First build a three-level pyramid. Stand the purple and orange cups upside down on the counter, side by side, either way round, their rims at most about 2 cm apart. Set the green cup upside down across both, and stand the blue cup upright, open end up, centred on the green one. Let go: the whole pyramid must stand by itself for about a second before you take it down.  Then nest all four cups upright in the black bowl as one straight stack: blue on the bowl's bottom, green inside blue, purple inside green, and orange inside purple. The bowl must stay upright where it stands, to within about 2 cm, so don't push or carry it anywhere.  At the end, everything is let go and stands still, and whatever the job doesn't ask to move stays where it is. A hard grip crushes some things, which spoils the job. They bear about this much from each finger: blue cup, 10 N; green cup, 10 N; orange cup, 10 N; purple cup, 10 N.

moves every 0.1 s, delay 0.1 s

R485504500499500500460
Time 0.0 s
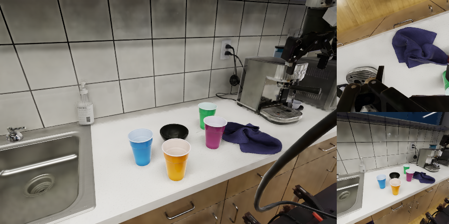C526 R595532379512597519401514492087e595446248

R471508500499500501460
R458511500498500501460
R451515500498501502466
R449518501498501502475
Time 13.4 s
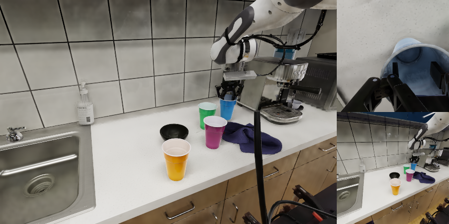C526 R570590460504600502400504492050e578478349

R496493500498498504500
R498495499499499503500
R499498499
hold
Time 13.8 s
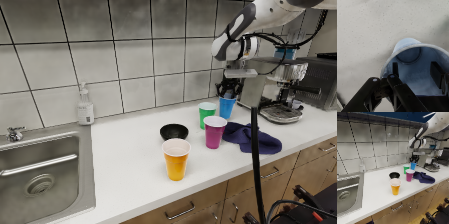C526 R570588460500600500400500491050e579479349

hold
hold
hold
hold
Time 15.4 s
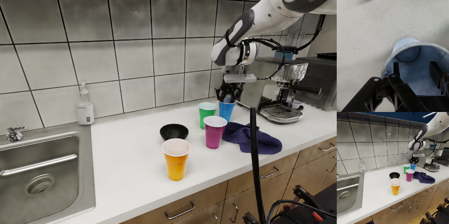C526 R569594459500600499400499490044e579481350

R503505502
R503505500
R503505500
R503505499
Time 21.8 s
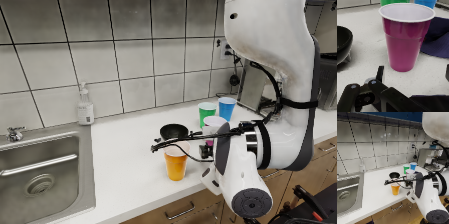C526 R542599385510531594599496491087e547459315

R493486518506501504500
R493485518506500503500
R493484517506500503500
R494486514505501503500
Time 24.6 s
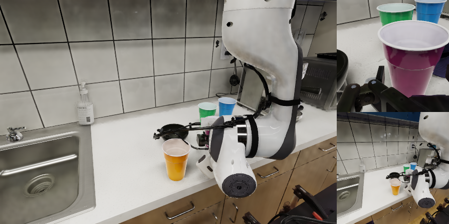C526 R542597401510524596599501489087e548463322

R499518514
R499517513
R499516513
R499516514
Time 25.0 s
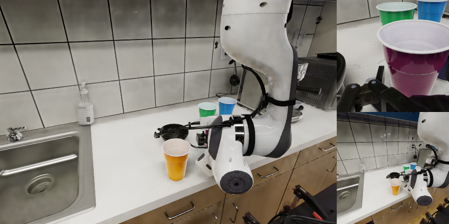C526 R542598404510524596599501489087e548464324

R500516514
R500516513497499499500
R500516511497499499500
R500515508497499499500
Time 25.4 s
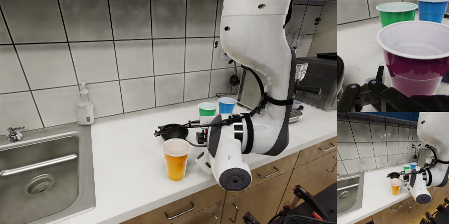C526 R542598406510524596599502489087e548464324

R499515507498499498500
R499515506498499498500
R499515506498499498500
R499513505
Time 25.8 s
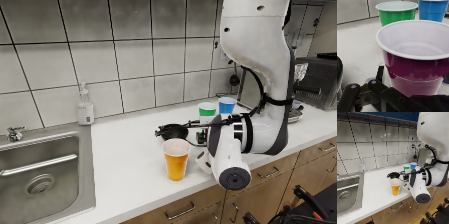C526 R542599407510525596599501489087e548465325

R499509504
R498504502
R497501500499499500486
R497498498500499500486
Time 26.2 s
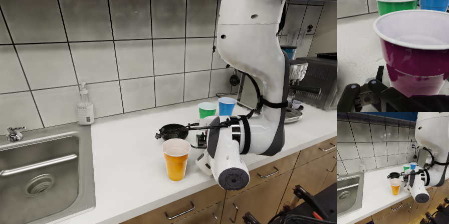C526 R542603409510526596599500489086e547468327

R498497498500499500489
R500496498
R501497498
R502497498
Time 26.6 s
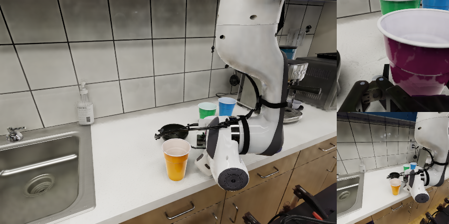C526 R541603409509526596600500490073e546468327

R502497498
R501497498
R501497498
R501497499
R501497499
R500497499
R500498500
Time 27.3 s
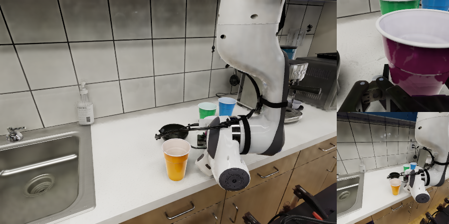C526 R542602408509526596600500491073e546467326

hold
hold
hold
hold
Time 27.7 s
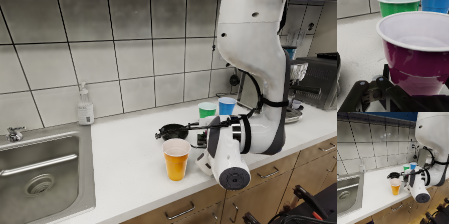C526 R542602408509526596600500491073e547466326

R500479500500501501500
R500458500499501502500
R494440497496501509500
R489428493493502515500
R477427488492503519500
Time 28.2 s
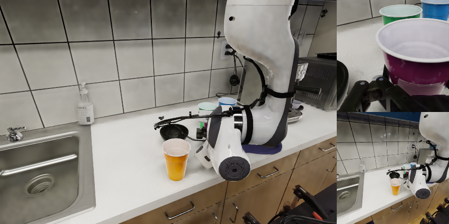C526 R540594409508528596599505490073e552460321

R469430485492504521500
R465444483493505520500
R462458483494505519500
R464470485495505516500
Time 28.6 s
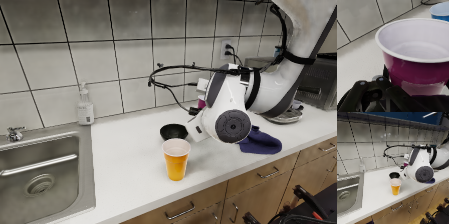C526 R529575405503537593596525487073e565447306

R462480487496506516500
R459485489496506516500
R455487491496506517500
R452491493496507518500
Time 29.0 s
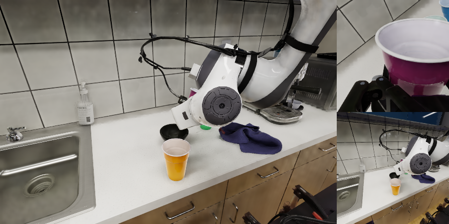C526 R518567401500542591591538483073e568444299

R450493494496507518500
R451496495497507518500
R449501496497507518500
R448506497497508518500
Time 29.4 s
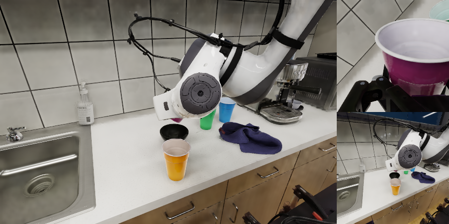C526 R505563397496544590583552478073e567444298

R448511497496508518500
R447516498496508518500
R446520499496508518500
R447521500497508518500
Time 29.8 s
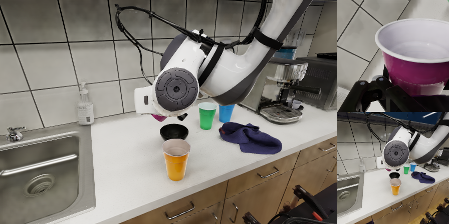C526 R491562395492545589572564474073e563445299

R461520502496517533500
R476517504494527549500
R489514506493534558500
R495511506495528546500
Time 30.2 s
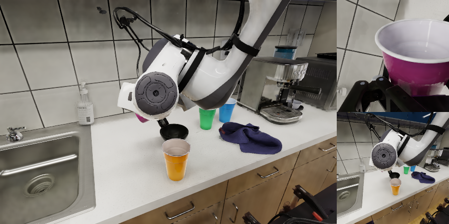C526 R481565393488547588542582462073e558447302

R497510506495530550500
R498509506494533556500
R498509506494537562500
R498509507495530548500
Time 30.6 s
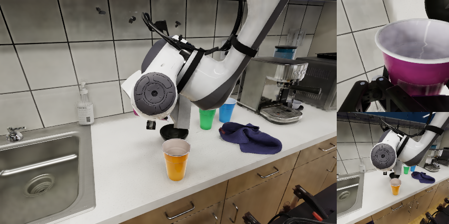C526 R480565393488547587484586452073e558448302

R498509506495531550500
R498509506495534556500
R484514505496528548500
R470519504497521537500
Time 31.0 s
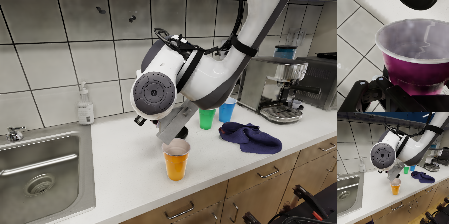C526 R480565393488547588431559459073e558448303

R460523503498514526500
R454528504499511521500
R452532505500509519500
R452534505501508518500
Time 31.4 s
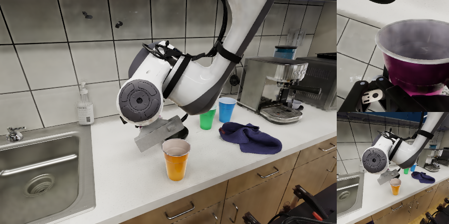C526 R471567392485546588413535467073e553451306

R452537506501507518500
R453539506502506517500
R456539507502506516500
R466533507502505512500
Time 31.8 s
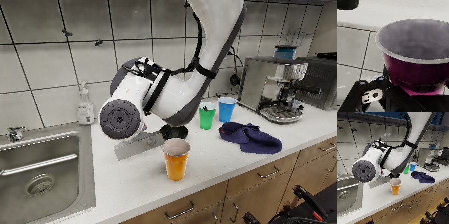C526 R458574392481543588407520470073e546458311

R472532507502504511500
R478530507502504510500
R481528507502504510500
R483527506502504508500
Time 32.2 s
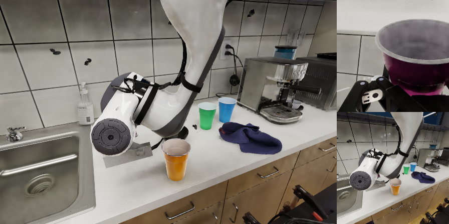C526 R451580393478541589405510472073e540464315

R485525505502504507500
R487523504502503506500
R488521503502503506500
R490521503502503505500
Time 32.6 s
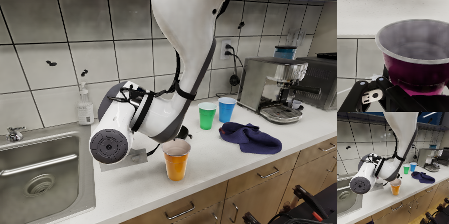C526 R448584394476539589404505472073e537468317

R490520503502503505500
R491519503502503505500
R493517503502503504500
R495515503502503503500
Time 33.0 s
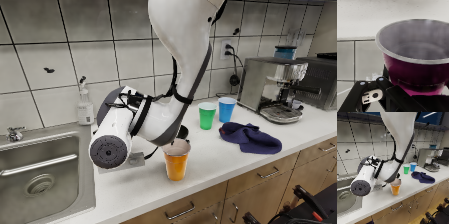C526 R446586394475538589404501472073e535470318

R496514502502503502500
R497513502502503502500
R497513501502503501500
R497512501501503501500
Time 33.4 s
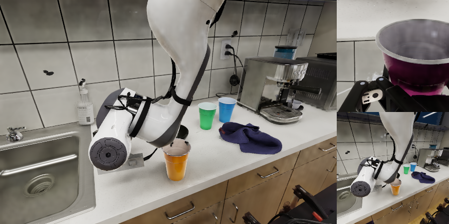C526 R446587394475537589404501473073e534471318

R497512501
R498509501
R500505502
hold
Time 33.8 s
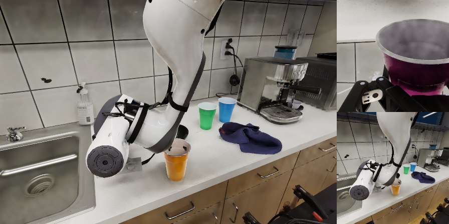C526 R445590394476536590403500474073e533474319

R501498500
R502497500
R502498499
R503498499
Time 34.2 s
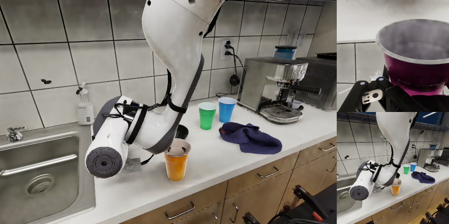C526 R444590395477536590403500475073e532475320

R503498499
R503498499
R502498499
R502498499
R502498499
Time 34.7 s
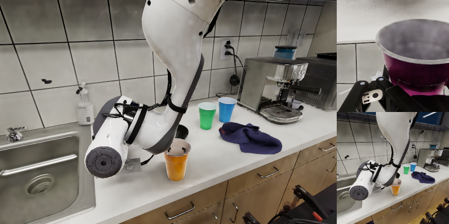C526 R445590395477536590403500476073e532475320

R502506497
R503515494
R503521491
R503525489
R502522487
R502518484
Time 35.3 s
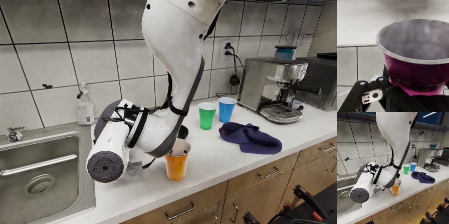C526 R446594392477538590403501475073e532475320

R502515483
R502513482e496507502
R503513483e497507504
R504515483
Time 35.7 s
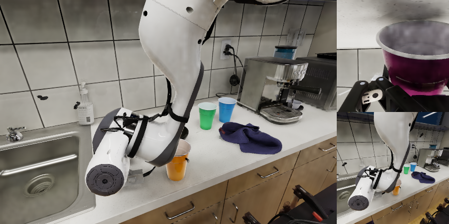C526 R447597387477537590403501475073e530476319

R503514489
R503513495
R502511500
R501509502
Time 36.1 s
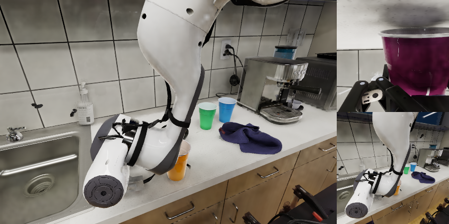C526 R447598384477537590403501475073e530476319

R500508502
R500508502
R499507501501500502514
R498505501501499501514
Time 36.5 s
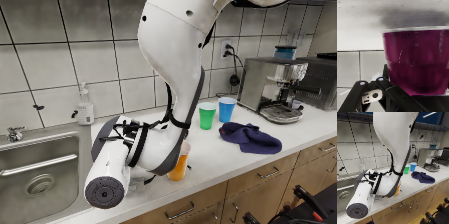C526 R448599384478537590403501476075e530477319

R497503501501499501511
R496500501
R496498502
R497498502
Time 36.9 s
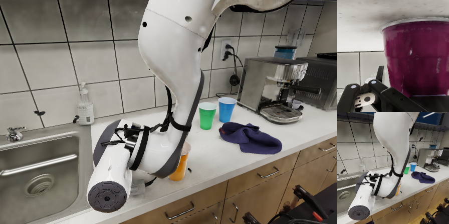C526 R448601384477536590403500475087e530478320

R499499501
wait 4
R502495493
R504489486
R507484474
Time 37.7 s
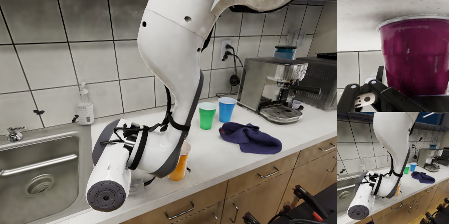C526 R447600384477536590403500475087e530478320

R512479465
R519475457500503498500
R524473453499505497500e513469479
R523475461500505497500e512473482
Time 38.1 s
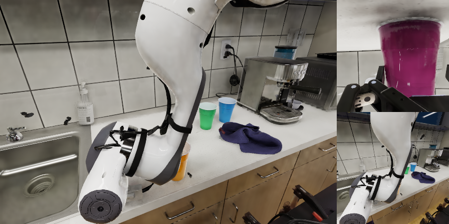C526 R448598375477536590403499475087e530476318

R530478464500507495500
R539482468500511492500
R540486473500511492500
R530487481504499472500
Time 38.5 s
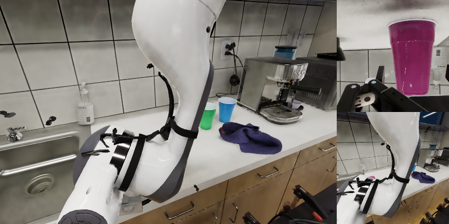C526 R454595365484538591402501483087e531471314

R520488489506486452500
R514488495507478438500
R511489498506483450500
R510489499506481446500
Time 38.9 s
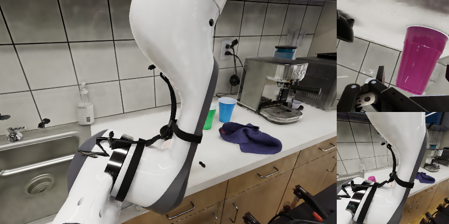C526 R457594361489538592413541473087e531470312

R509490498507477440500
R508490497507474433500
R507490497505481448500
R507490497505480446500
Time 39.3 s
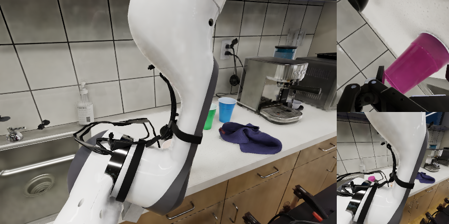C526 R458594362490537592456582462087e531470311

R506491497505477440500
R506491497505475434500
R506492497503481449500
R505492497503480447500
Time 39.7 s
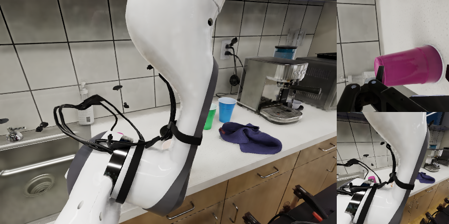C526 R459594362490536593516593466087e530470310

R505492496503477441500
R505493496504475435500
R505492496503481449500
R505492496503480447500
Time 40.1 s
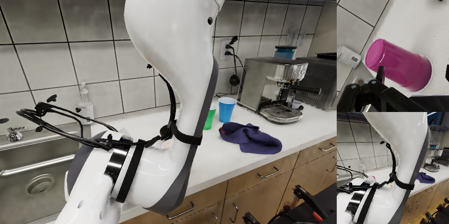C526 R459593362490536593570569481087e530469309

R505493496503478441500
R518493488501487452500
R530492480500498467500
R536491475500506480500
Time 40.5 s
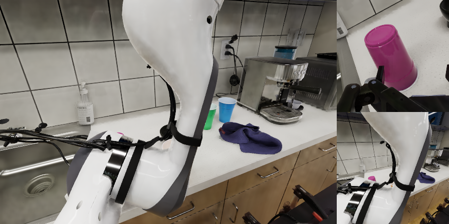C526 R460594361493537593596527497087e530469307

R542489473502510486500
R547489473504512489500
R545489476504512491500
R548492480504513491500
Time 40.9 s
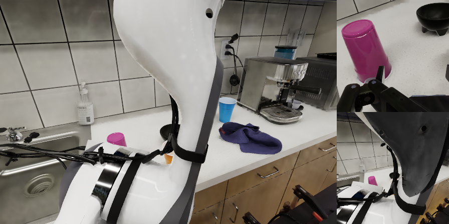C526 R471594354506535593599513488087e528468304

R547494483504513492500
R545496486503513493500e496498486
R534498489502510495500e497499488
R529499493502509496500
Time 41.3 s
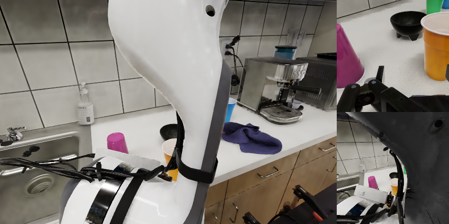C526 R483594350520531593597506478087e527469301

R526499497502508497500
R525500499502508497500
R523500499502507497500
R521500498502506498500
